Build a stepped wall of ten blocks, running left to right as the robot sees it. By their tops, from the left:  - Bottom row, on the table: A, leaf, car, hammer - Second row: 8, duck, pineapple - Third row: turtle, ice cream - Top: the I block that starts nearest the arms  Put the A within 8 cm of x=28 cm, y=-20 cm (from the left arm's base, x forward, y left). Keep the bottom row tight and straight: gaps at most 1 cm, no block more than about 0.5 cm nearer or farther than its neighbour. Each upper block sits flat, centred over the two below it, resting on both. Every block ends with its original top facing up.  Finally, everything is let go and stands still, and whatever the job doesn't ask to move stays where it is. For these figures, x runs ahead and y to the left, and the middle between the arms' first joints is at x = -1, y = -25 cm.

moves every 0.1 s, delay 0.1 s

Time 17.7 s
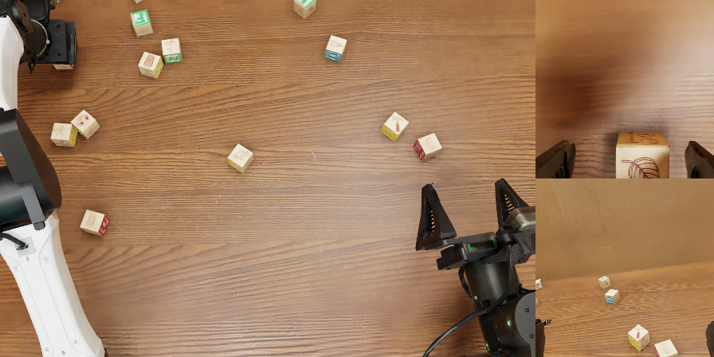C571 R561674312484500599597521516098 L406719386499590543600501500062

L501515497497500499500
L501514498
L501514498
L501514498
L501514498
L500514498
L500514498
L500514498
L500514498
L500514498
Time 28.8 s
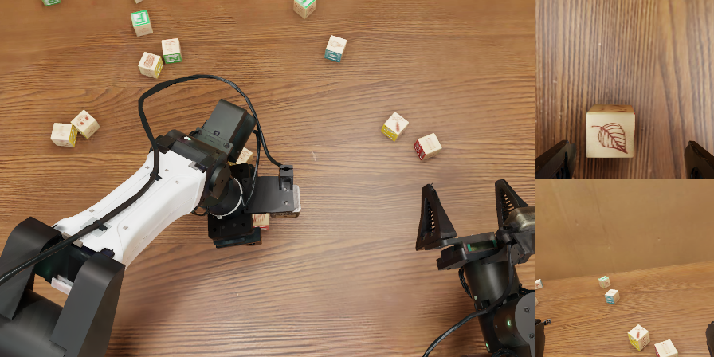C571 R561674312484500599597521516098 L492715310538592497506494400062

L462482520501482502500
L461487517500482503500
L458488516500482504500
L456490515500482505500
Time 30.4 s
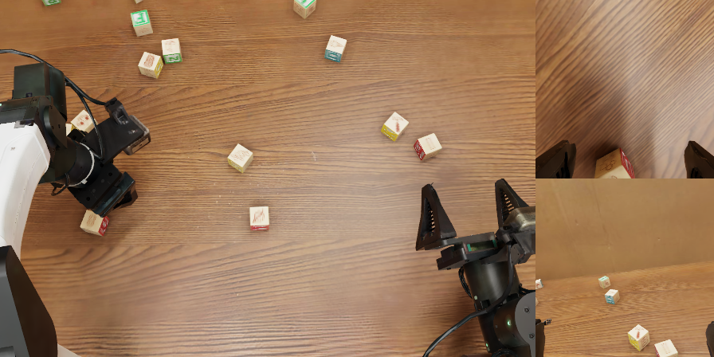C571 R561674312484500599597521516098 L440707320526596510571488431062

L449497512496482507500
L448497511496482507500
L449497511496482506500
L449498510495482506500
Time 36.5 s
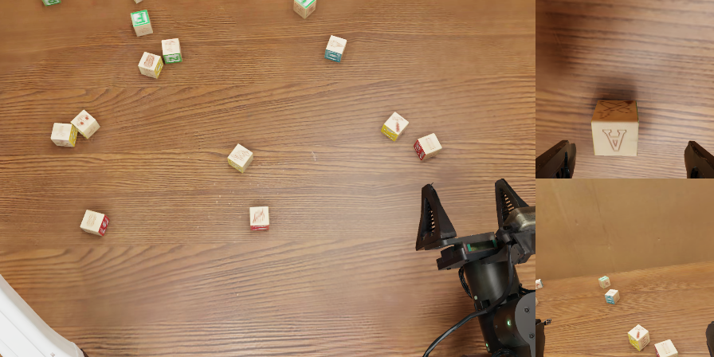C571 R561674312484500599597521516098 L372716335502600505599497512062

L492523494495500501500
L492522493495500501500
L493521493495500501500
L493518493495500502500
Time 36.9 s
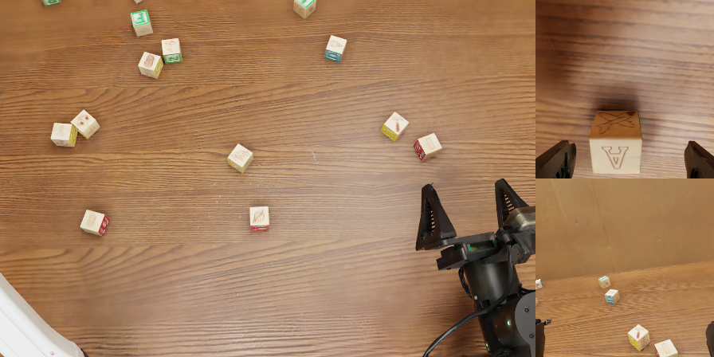C571 R561674312484500599597521516098 L371719336503600505599497512062

L493516492495500502500
L493515491495500501500
L494514491495500501500
L494514491495500501500
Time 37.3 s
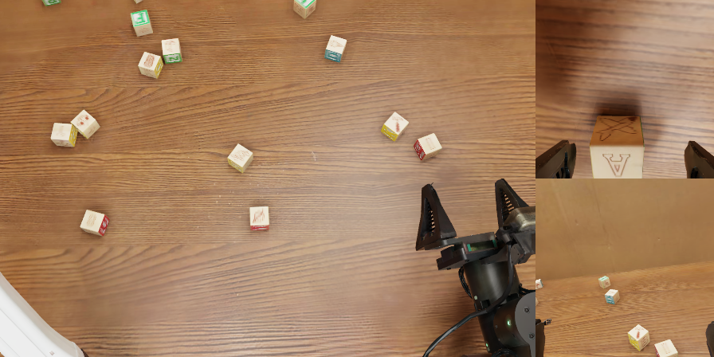C571 R561674312484500599597521516098 L371720336502600505599497512062

L494514491495500501500
L493514491495500501500
L493514491495500501500
L493514491495500502500
L493514491495500502500
L493514491495500501500
L493513491495500501500
L493512492495500502500
L493512492495499502500
L493512491495499502500
L493512492495500501500
L494512492495500501500
L493512492495499501500
L493511492495499502500
L493511492495500502500
L493511492495500502500
L493511492495499502500
L493511492495499502500
L493511492495499501500
L493511492495500501500
L494514490496500502500
L493516489496500502500
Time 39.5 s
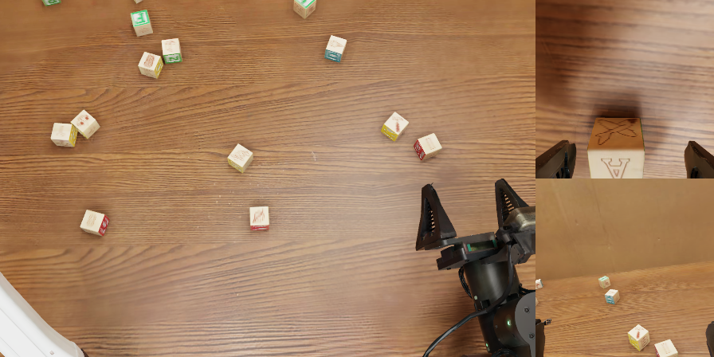C571 R561674312484500599597521516098 L371721336503600504599497512062

L494516487495499501500
L492509489496499502500
L491507491497499503500
L494503493497499503500
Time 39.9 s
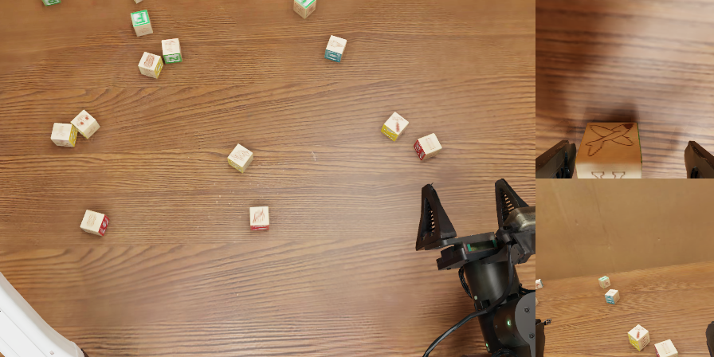C571 R561674312484500599597521516098 L372724335504600503599496512062

L497496495497499503500
L497495496497499503500
L495495495497499503500
L493495495498499504500
L493495496498499504500
L493495495498499503500
L493495495498499503500
L493495496498499504500
L492495495498499504500
L492495495498499504500
L493495495498499504500
L493495495498499503500
L493495495497499503500
L493495495498499504500
L492495496498499504500
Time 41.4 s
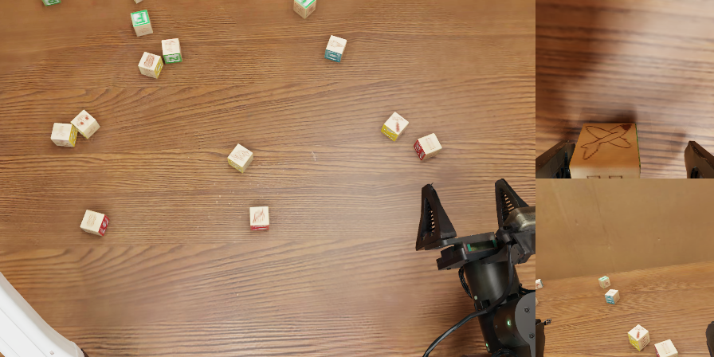C571 R561674312484500599597521516098 L372724334504600502599496512062

L492495496498499504500
L493495496498499504500
L492495496498499504500
L493495496498499503500
L493495496498499504500
L492495497498499504500
L492495496498499504500
L492495497498499504500
L492495497498499504500
L492495497499499504500
L492495497499499504500
L496497497499499502500
L500499498499500500500
L499499498499500501460
L499498498499500501460
L499498498499500501478
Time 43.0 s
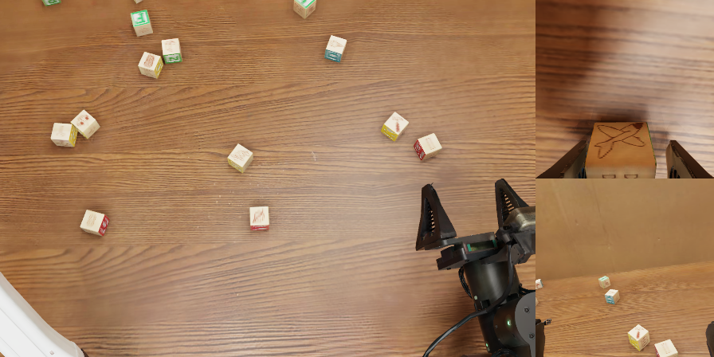C571 R561674312484500599597521516098 L372724334504600502599495512035

L499498498499500501488
L499499498499500501489
L499499498499500501489
L500488497
L501478496
L510463494500505501490
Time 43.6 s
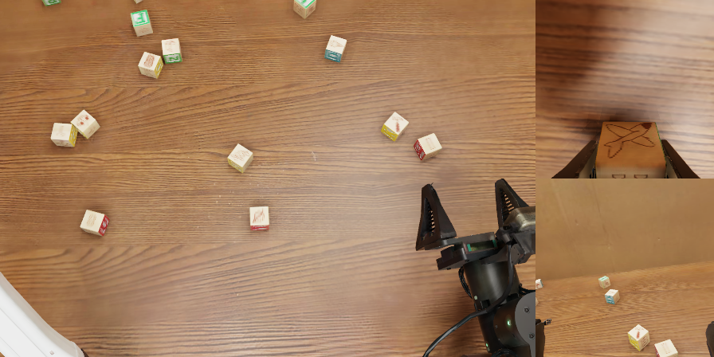C571 R561674312484500599597521516098 L373724333505600501599495512030

L517449496502511503490
L526451497504516505490
L534464494504519504490
L534482490501518502490
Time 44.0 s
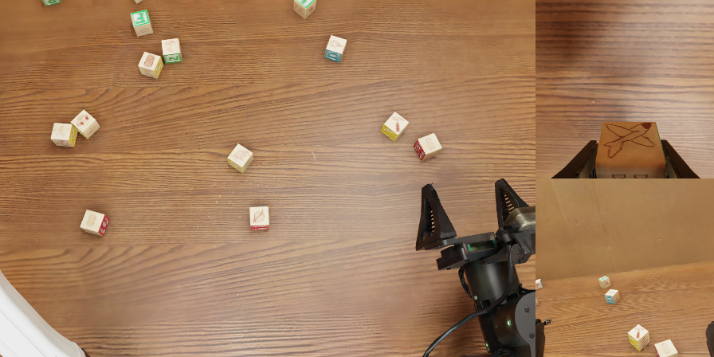C571 R561674312484500599597521516098 L381712331505600500600495502030

L533493490500518502490
L534496490501519502490
L532494491501518502490
L532491492502518503490
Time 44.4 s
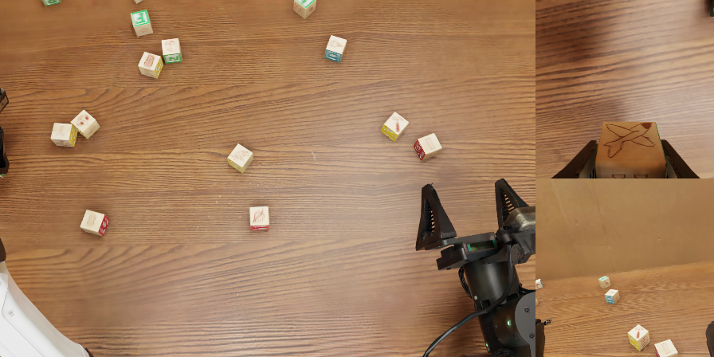C571 R561674312484500599597521516098 L394711328506600499598493483030

L533492492502518503490
L531493491502517503490
L532494491502518503490
L533495491502518503490
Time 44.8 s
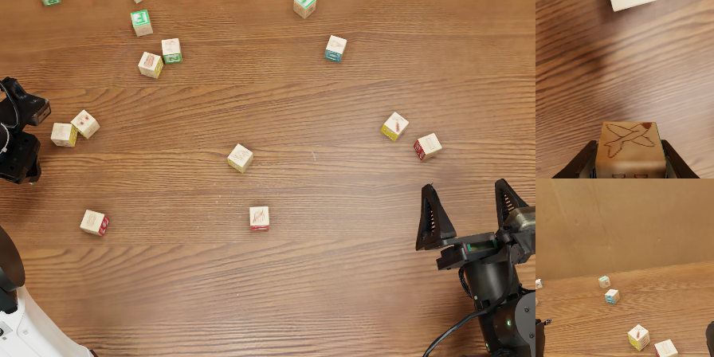C571 R561674312484500599597521516098 L407710325506600499593494465030

L531495491501517503490
L532495492501518503490
L532496492502518503490
L530497492502517503490
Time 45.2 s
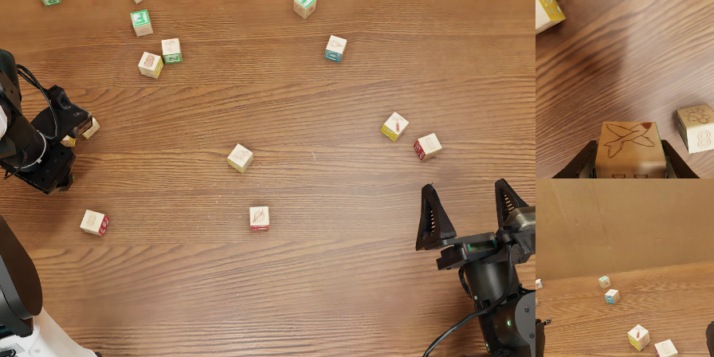C571 R561674312484500599597521516098 L420710322506600498585494448030

L530496492502517503490
L532497491502518503490
L530497492502517503490
L531497492502517503490
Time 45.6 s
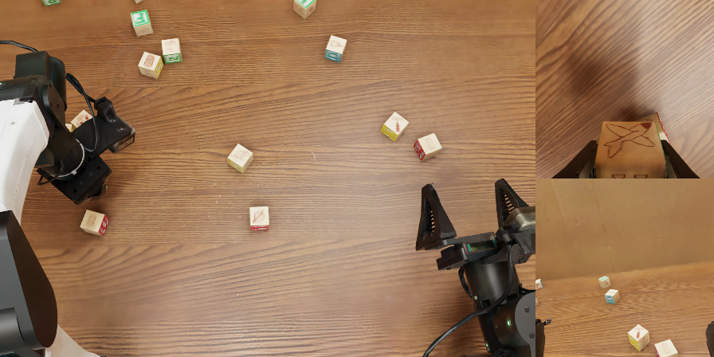C571 R561674312484500599597521516098 L433709319506600498573495432030

L532497493502517503490
L530497493501516503490
L530497493502516503490
L531498492502516503490
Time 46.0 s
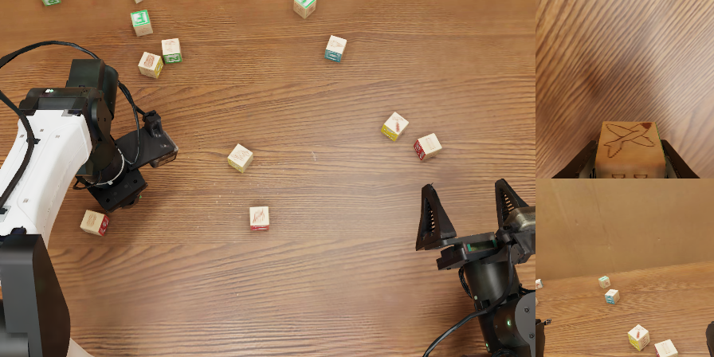C571 R561674312484500599597521516098 L446709317505600497559495419030

L530498493502516503490
L531498494502516503490
L532498494503516503490
L529498494503515503490
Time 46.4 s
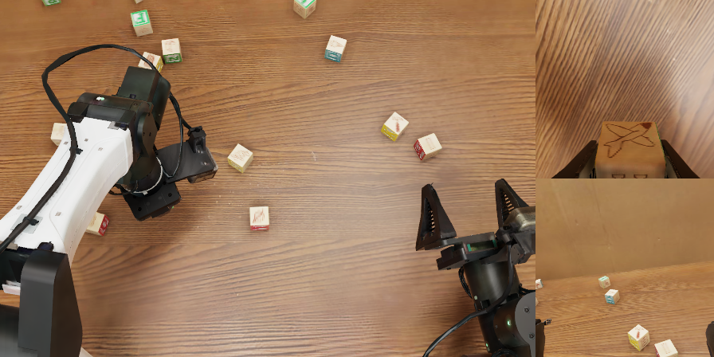C571 R561674312484500599597521516098 L458709314505600496543495410030

L530498494503516503490
L531499494503516503490
L530499496503516502490
L530505499503516502490
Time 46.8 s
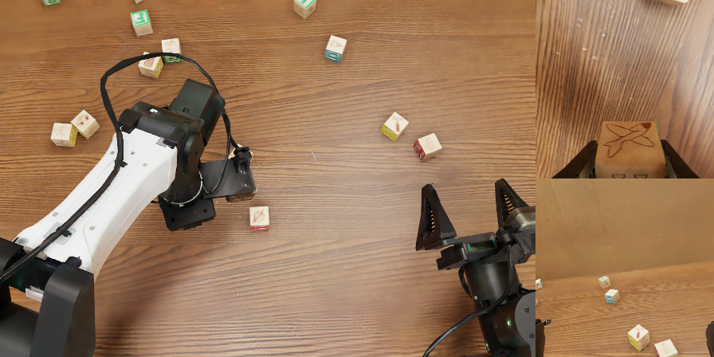C571 R561674312484500599597521516098 L471709310504600496525495403030

L530511502503516502490
L529514503502515503490
L519519506501510503490
L511519511502506503490
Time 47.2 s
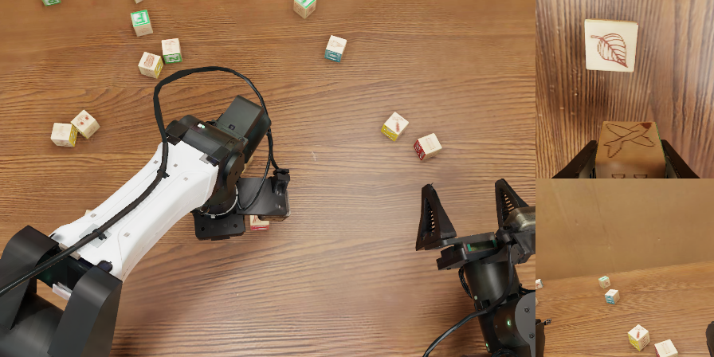C571 R561674312484500599597521516098 L482713308504600496508496400030

L505518513502503503490
L503517510502502503490
L502515509502502503490
L499511507501502503490
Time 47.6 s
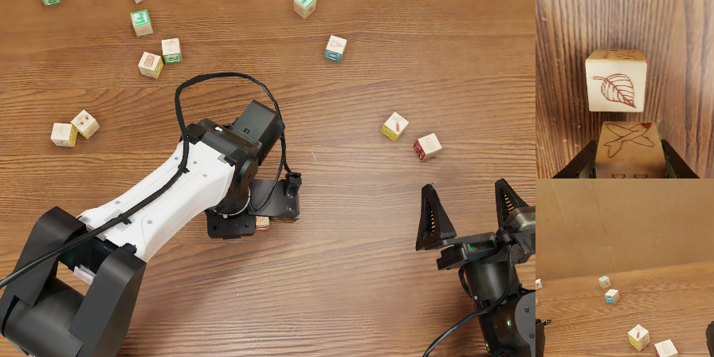C571 R561674312484500599597521516098 L485717310504600498505497400030

L497512504500501504490
L497513505500501504490
L498514505501501504490
L498515505500501504490
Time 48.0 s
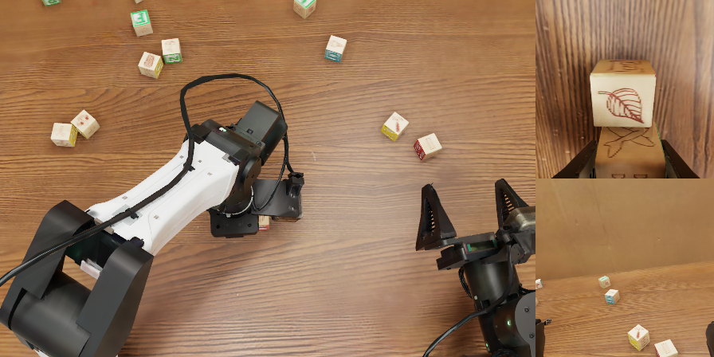C571 R561674312484500599597521516098 L486719311504600498504498400030

L497514504500501504490
L496512503500501504490
L496509503500501503490
L495508502500501503490
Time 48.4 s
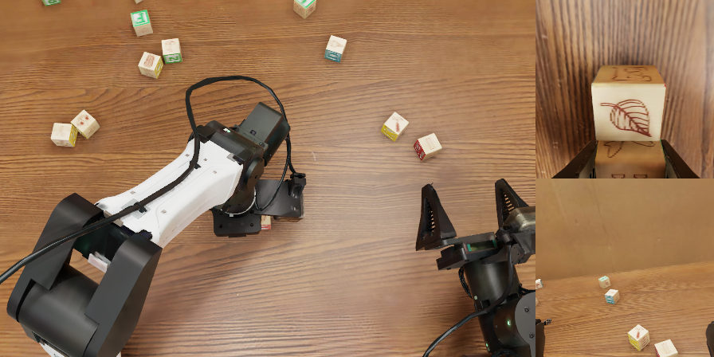C571 R561674312484500599597521516098 L487721312504600498504498400030

L495508502500501504490
L495508501500500504490
L494508501500500504490
L494508501500500504490
L494507501500500504490
L495507502500500504490
L495507502500500503490
L495507502500500503490
L495507502500500504490
L495507502500500504490
L495507502500500504490
L495507502500500504490
L495507502500500504490
L496506502
L497503502
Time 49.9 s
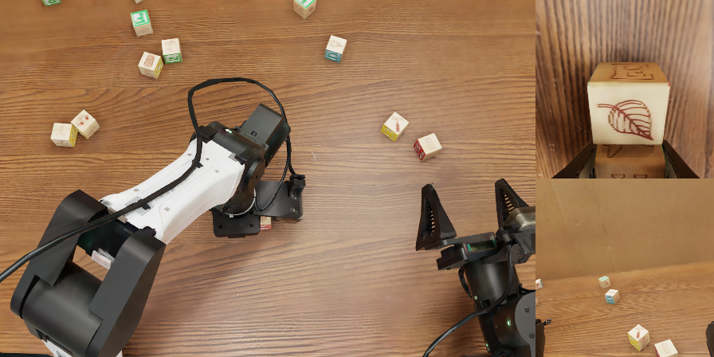C571 R561674312484500599597521516098 L486723312502600497504497400030

L499501502
hold
hold
L500500501501500500533
